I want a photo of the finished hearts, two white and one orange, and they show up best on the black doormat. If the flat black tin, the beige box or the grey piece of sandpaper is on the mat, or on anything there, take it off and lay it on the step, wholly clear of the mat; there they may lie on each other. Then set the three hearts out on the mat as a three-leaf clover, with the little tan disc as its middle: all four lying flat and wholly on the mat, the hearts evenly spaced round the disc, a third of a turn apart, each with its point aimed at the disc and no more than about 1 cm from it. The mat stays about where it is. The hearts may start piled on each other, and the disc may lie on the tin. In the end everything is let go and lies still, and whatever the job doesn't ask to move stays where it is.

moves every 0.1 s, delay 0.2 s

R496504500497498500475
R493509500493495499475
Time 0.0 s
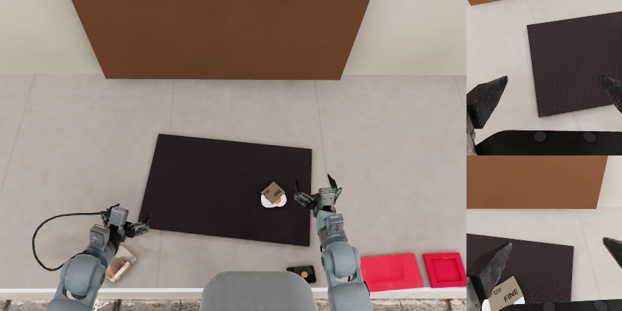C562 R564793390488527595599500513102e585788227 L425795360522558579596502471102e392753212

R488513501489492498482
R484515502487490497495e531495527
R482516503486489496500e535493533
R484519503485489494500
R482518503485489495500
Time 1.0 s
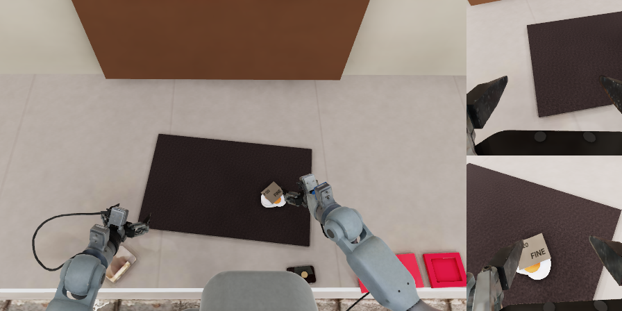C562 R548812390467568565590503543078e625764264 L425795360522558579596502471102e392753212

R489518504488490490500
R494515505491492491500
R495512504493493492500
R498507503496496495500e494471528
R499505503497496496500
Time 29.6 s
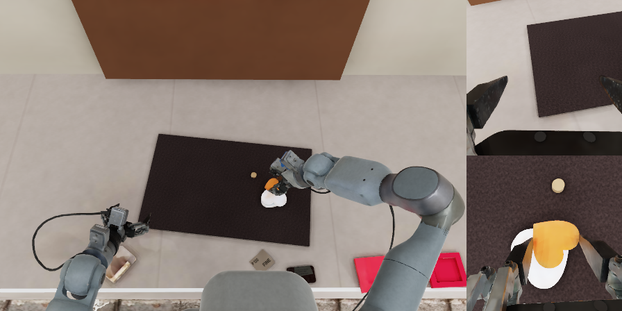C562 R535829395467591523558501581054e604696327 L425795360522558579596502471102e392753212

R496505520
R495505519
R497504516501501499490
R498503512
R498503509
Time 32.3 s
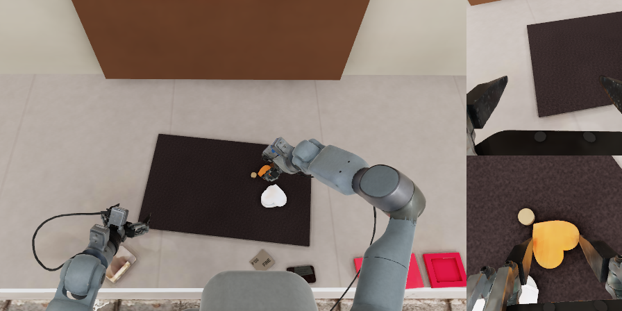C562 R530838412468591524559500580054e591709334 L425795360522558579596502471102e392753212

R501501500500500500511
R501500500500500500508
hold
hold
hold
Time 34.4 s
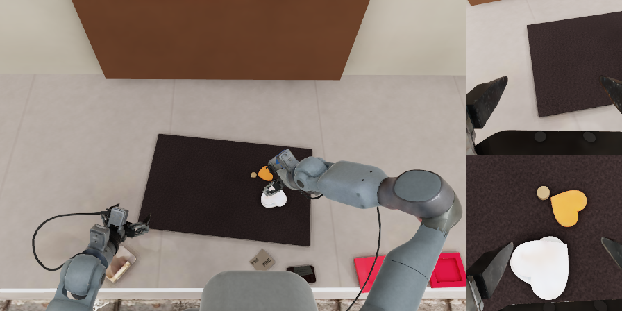C562 R534829398474592530575500566099e605699327 L425795360522558579596502471102e392753212

R499502487500504501500
R499502489
R500502491499503500500
R501502492500503500500
R499502491500502501500
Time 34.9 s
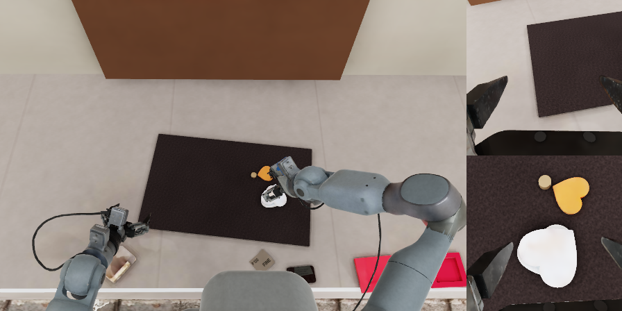C562 R535830393476591533580500559099e608700325 L425795360522558579596502471102e392753212

R500502491499503500500
R500501495
R498500498
hold
hold
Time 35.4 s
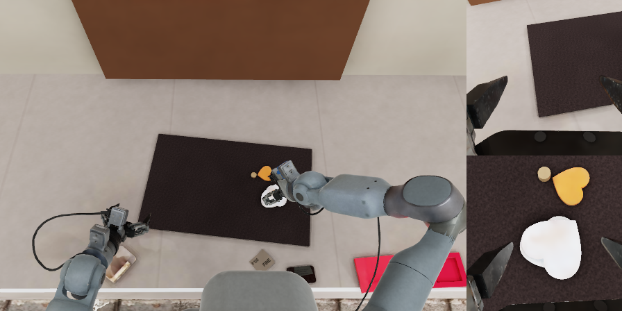C562 R536831390478592533583500556099e609701324 L425795360522558579596502471102e392753212

R498503498500499500500
R498506498
R498507498
R498507499500499501500
R499507499
R500507499500499500500
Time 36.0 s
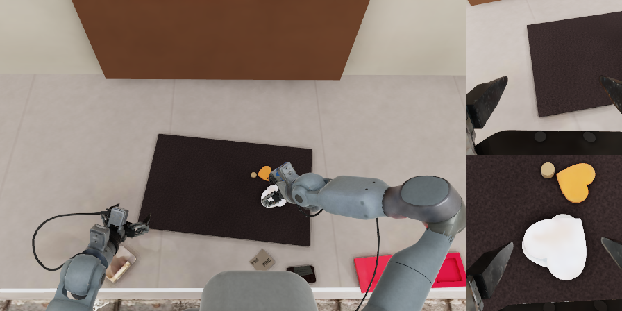C562 R535832389477592533582500557099e609702324 L425795360522558579596502471102e392753212

R500507499
R500508500
R500508500
R500507501
R500505501
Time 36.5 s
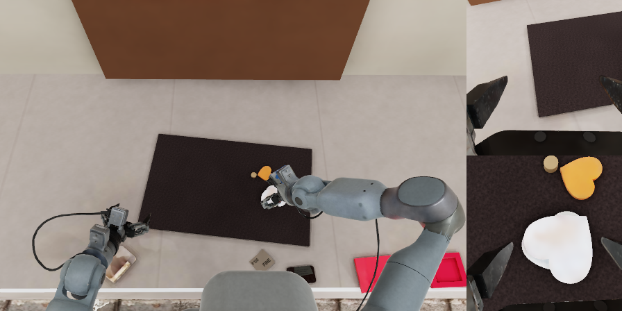C562 R535836388476591533582501558099e608704325 L425795360522558579596502471102e392753212

R501504501
R501502501501500500467
R500501501501500500467
R500501500500500499476
R500501499500500500487
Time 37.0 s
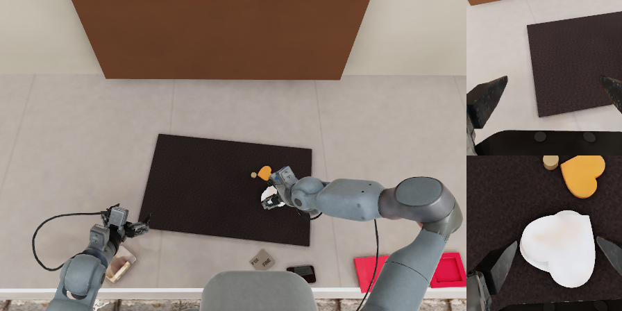C562 R535838389476591533582501558091e608705325 L425795360522558579596502471102e392753212

R500501499500499500487
R500501499500500500487
hold
hold
hold
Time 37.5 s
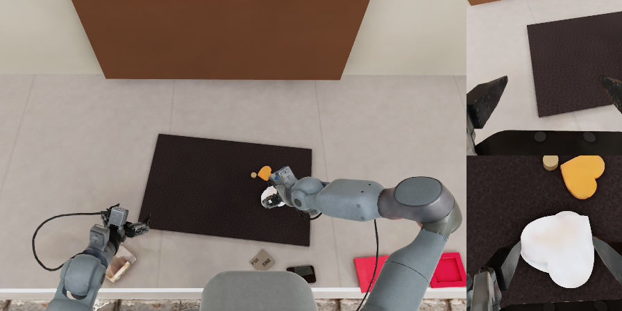C562 R535838389476591534582500558080e607705326 L425795360522558579596502471102e392753212

hold
R500492499
R500483499
R487478506500503500490
R474479512500506500490
R474485510501504501490
R477495511501505500490e488510508
R477502512501507500490
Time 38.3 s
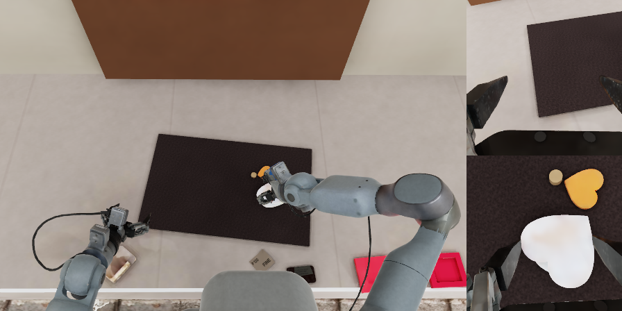C562 R529831390478592534585501553080e605703327 L425795360522558579596502471102e392753212

R471503510501505501490
R484501508501503500490
R489502508500503500490
R489503508500504500490
R487503507501503500490
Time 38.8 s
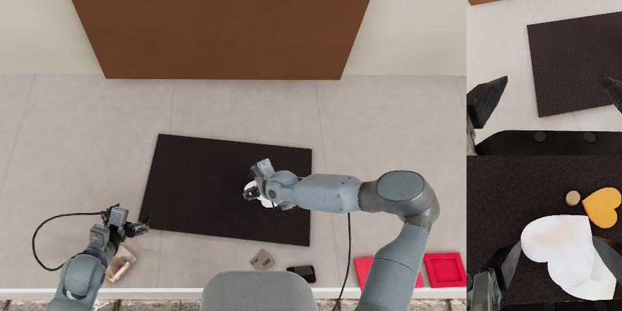C562 R520832393482592536589500546080e598708331 L425795360522558579596502471102e392753212

R490503507
R492502506501502500490
R493501506
R492501505500502501490
R493501505e497509501
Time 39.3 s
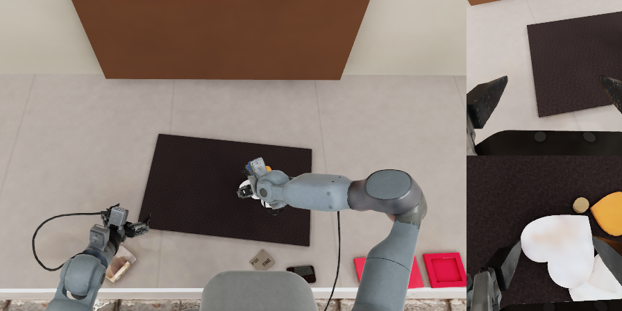C562 R515834395484591537591499542080e593711333 L425795360522558579596502471102e392753212

R494501506501502500490
R496500504
R498499502
R499498503
R499498503
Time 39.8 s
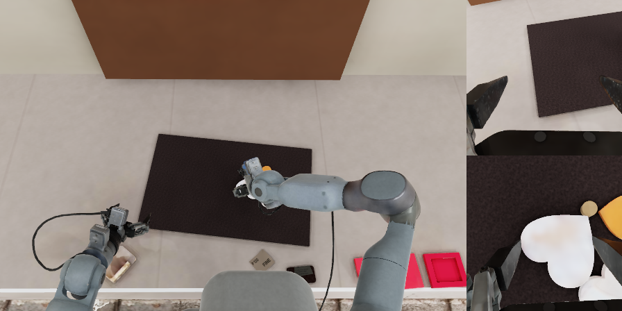C562 R513835396484591537592500540080e591714333 L425795360522558579596502471102e392753212

R499498502
R499499502
R499499502
R499498502
R499498503
R499498503
R499498503
R499498503
R499498502
R499499501
hold
R499502501
R499505502
R499507502
R499507501
R500508501
R501508500
R501506500
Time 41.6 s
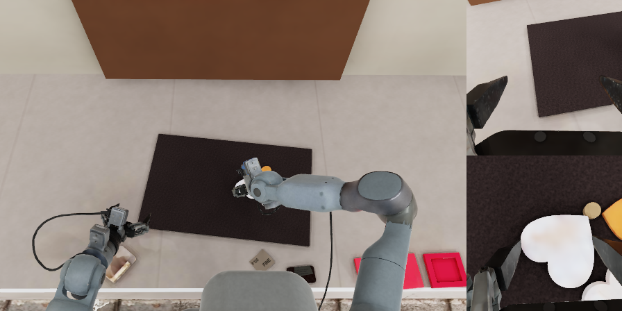C562 R512837397484591538592500539080e590715333 L425795360522558579596502471102e392753212

R501504500e502508498
R500502501500500500514e503507498
R501501500500500500511
R502500502500500500508
R502500501
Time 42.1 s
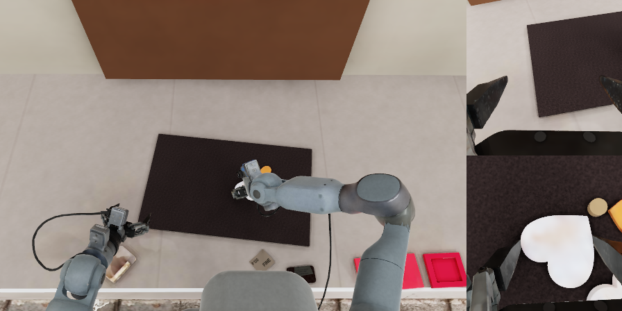C562 R512840397484591538592500540085e590718333 L425795360522558579596502471102e392753212

hold
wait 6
R500490500
R501481500
R512474494500502500507
R523473487500504500507
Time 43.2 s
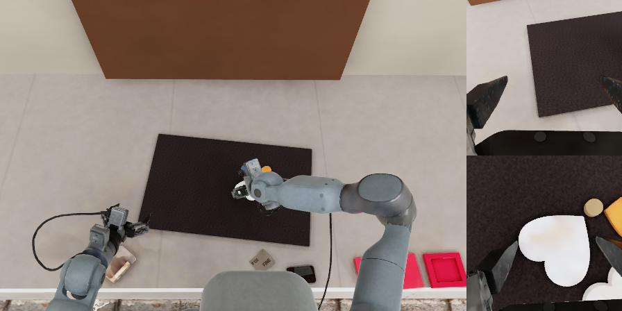C562 R513838397484591537592500539090e592717332 L425795360522558579596502471102e392753212

R530485482500505500506
R526497482500504501500e529503484
R524504482499503500500e525508486
R512503488
R508502491500502500500
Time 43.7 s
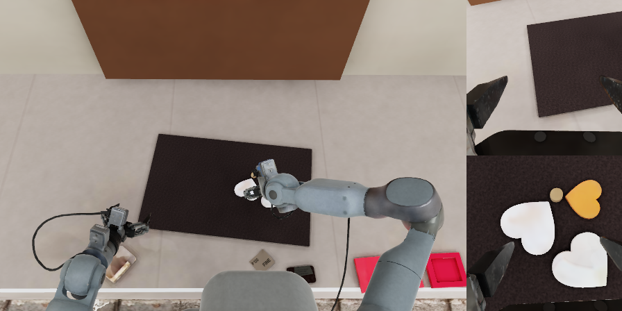C562 R526830392487591539595500532097e604712328 L425795360522558579596502471102e392753212

R510502492
R512504492500502500500
R509504493
R507503493500501500500
R507503494
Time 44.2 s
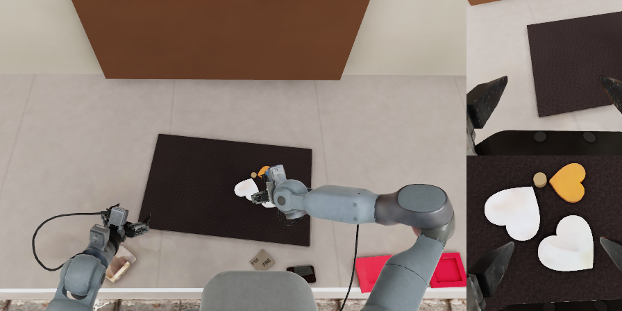C562 R531831388488591539596500529097e609713324 L425795360522558579596502471102e392753212

R506503494499501500500
R506503495
R506503495500501500500
R504502495
R501502496
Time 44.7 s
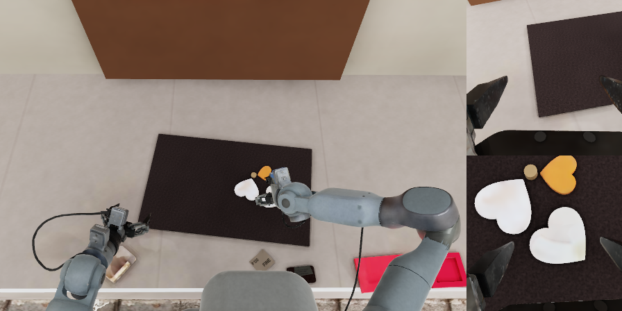C562 R535832386489591539596500527097e612713322 L425795360522558579596502471102e392753212

hold
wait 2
R500504499
R500506499
R500508499
R500508500
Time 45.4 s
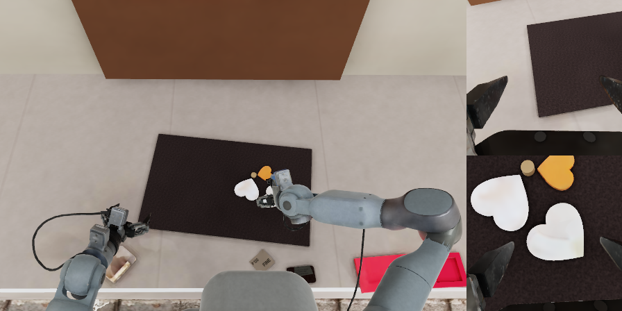C562 R536833385489591539596500527097e612714322 L425795360522558579596502471102e392753212

R500508500
R500506500
R499506500
R499507500
R500508500
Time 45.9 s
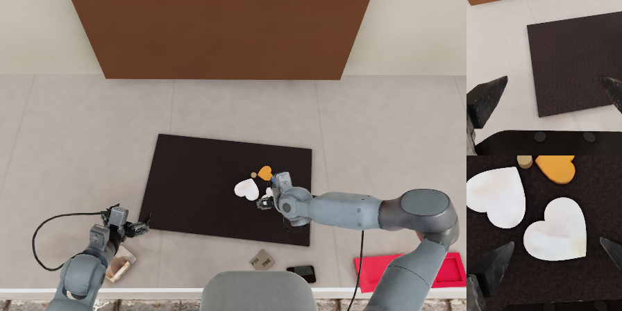C562 R536837385489591539596500526097e612716322 L425795360522558579596502471102e392753212

R500507501
R500505501
R499504500
R499502500500499500467
R499501500500499500467
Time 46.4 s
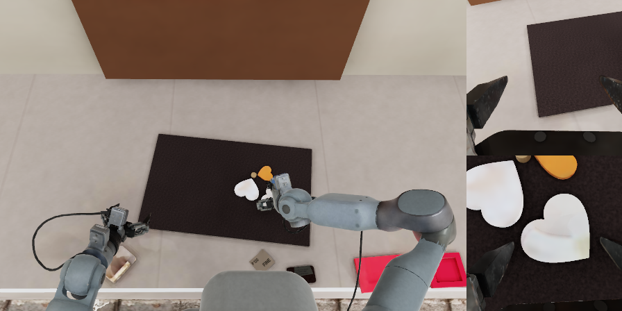C562 R536839385489591539596500526097e611717323 L425795360522558579596502471102e392753212

R500500501500499500475
R500500501500500500488
R500501501500500500487
R500500501500500500487
hold
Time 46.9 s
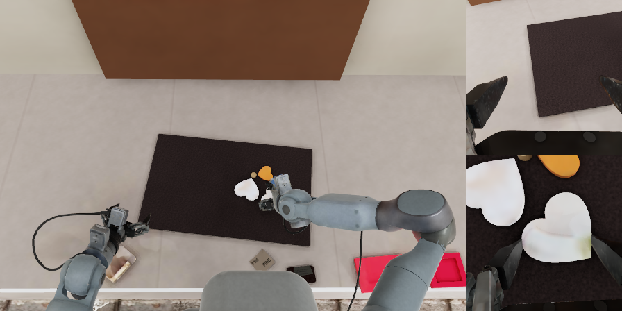C562 R536840385489591539596500527078e611717323 L425795360522558579596502471102e392753212

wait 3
R500489501
R499477502
R491474513500504500490
R482478523501507500490
R478480527501507500490
R478487529501508501490e478509512
R478494533501509500490e475515513
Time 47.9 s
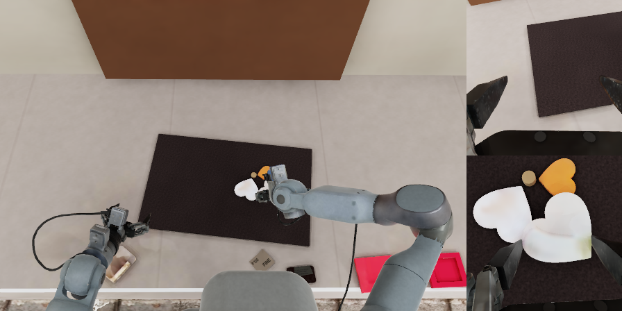C562 R534833389491592539598500522078e609714324 L425795360522558579596502471102e392753212

R477500531500509500490
R485499520500506501490
R488501521501506500490
R485504525500508500490
R478504528500508500490
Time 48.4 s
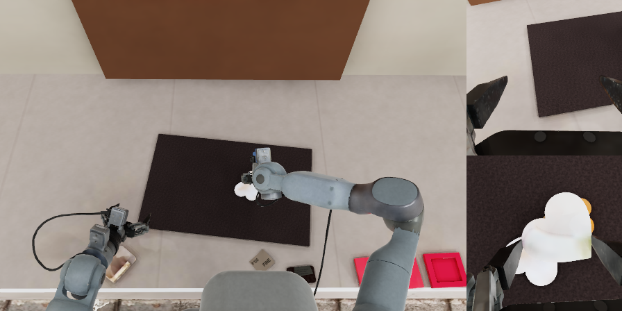C562 R523829403497592540600500507078e595719331 L425795360522558579596502471102e392753212

R488502521501506500490
R491504517500505500490e483515502
R492507515500505500490e482517501
R488506513500505501490
R492505510500504500490
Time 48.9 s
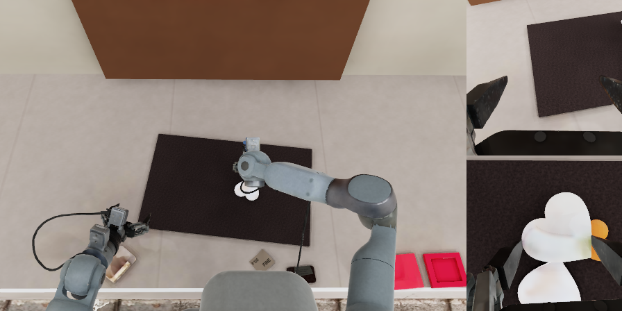C562 R517832413501591540600500497078e583725334 L425795360522558579596502471102e392753212

R494503510500503500490
R495503508500503500490
R496503506e492510499
R496503505500502500490e493511498
R495503504
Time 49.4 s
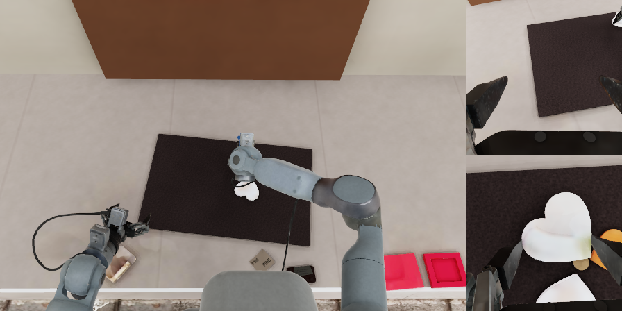C562 R513834418504591540600500491078e576728335 L425795360522558579596502471102e392753212

R494502505500502500490
R496501504
hold
hold
hold
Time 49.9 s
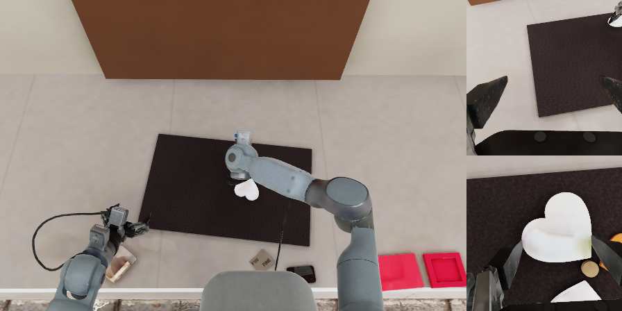C562 R511835420505591540599500488078e572732335 L425795360522558579596502471102e392753212

hold
R498502497
R497504495
R496505494
R496505494
R497504496
R499506498e501509497
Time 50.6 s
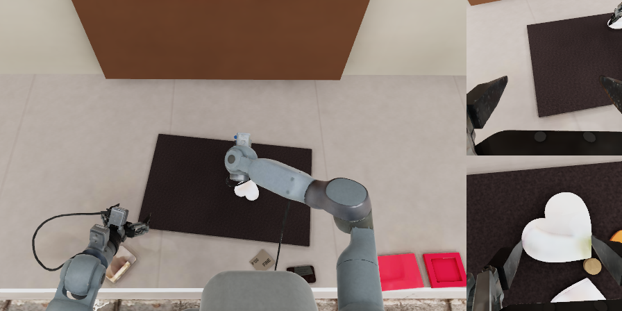C562 R511836419505592540599500487078e572733335 L425795360522558579596502471102e392753212

R499507499e500511496
R499508498
R500505500
R500504500
R500502500500499500514
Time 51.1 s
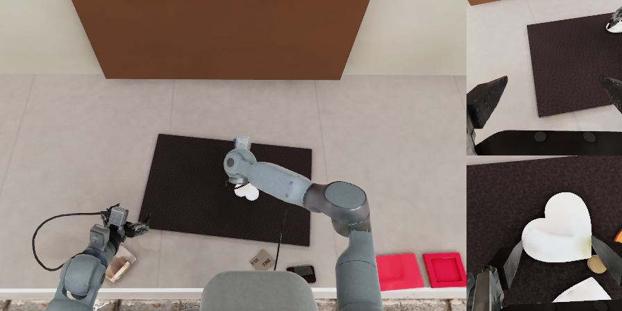C562 R510839418505591540599500488078e571736334 L425795360522558579596502471102e392753212

R500501500500499500511
R500500500500500500508
hold
hold
hold
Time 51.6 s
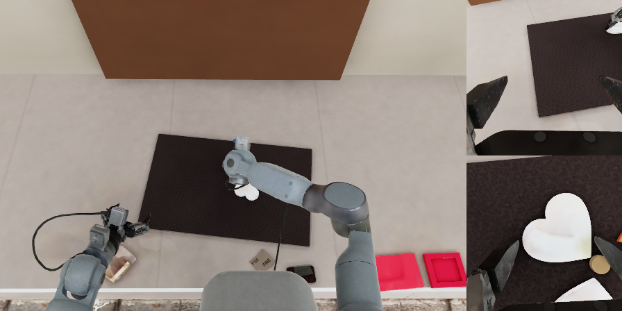C562 R510840418504592540599500488087e572736334 L425795360522558579596502471102e392753212

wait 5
R501488500
R502475500
R514461498
R527454493
R532463491e545490491
R527474491e539497489
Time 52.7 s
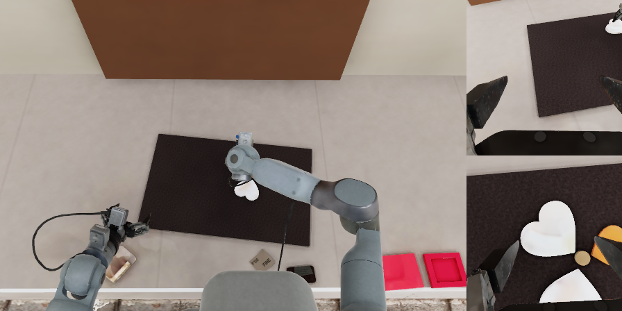C562 R515830417505592540599500487087e578732334 L425795360522558579596502471102e392753212

R524484488
R519488491
R516488494
R514490494
R516491496
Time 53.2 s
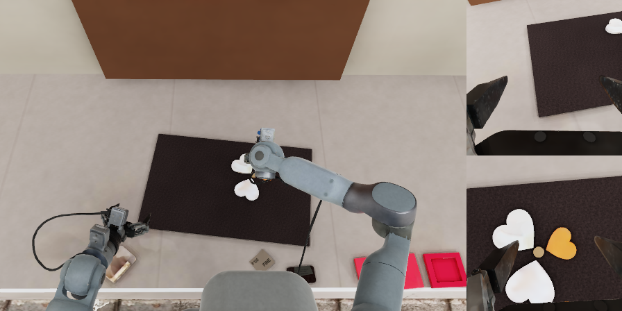C562 R529819413505592540599500488087e595727329 L425795360522558579596502471102e392753212

R512492496
R508493497
R507495497
R506495497
R506495498
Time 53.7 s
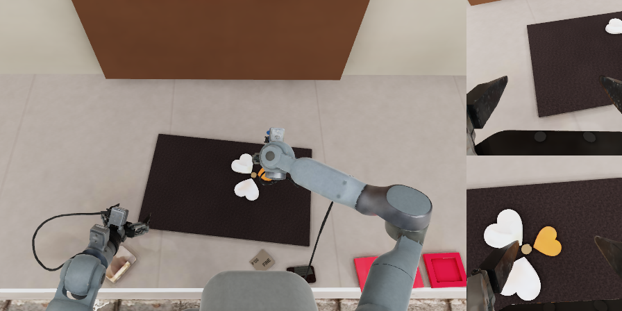C562 R535816411505592540599500488087e602725327 L425795360522558579596502471102e392753212

R506495498
R506496498
R504497498
R501498499
hold
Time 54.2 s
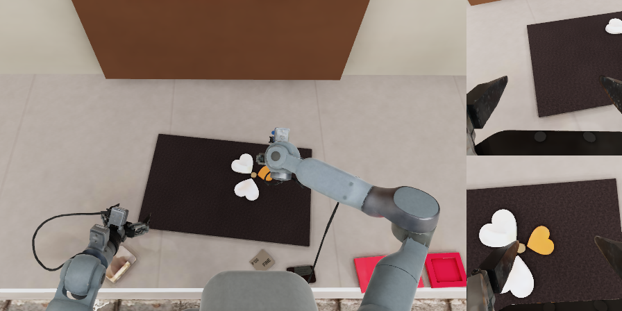C562 R539814410505592540599500488087e605724325 L425795360522558579596502471102e392753212

hold
hold
hold
hold
hold
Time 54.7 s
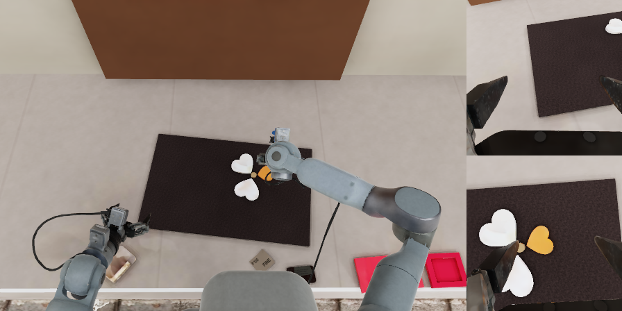C562 R539814410505592540599500488087e605724325 L425795360522558579596502471102e392753212

hold
hold
hold
hold
hold
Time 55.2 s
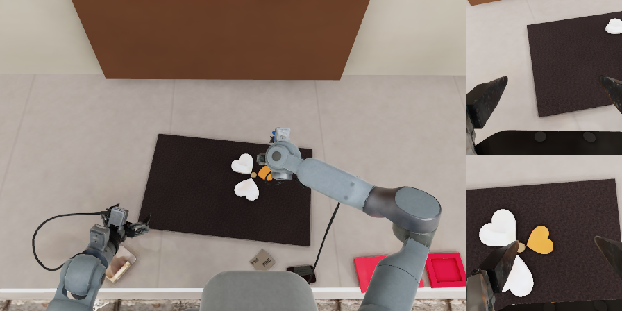C562 R539814410505592540599500488087e605724325 L425795360522558579596502471102e392753212

hold
hold
hold
hold
hold
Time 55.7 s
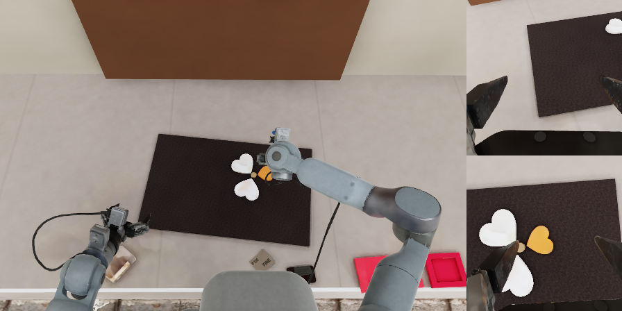C562 R539814410505592540599500488087e605724325 L425795360522558579596502471102e392753212

done
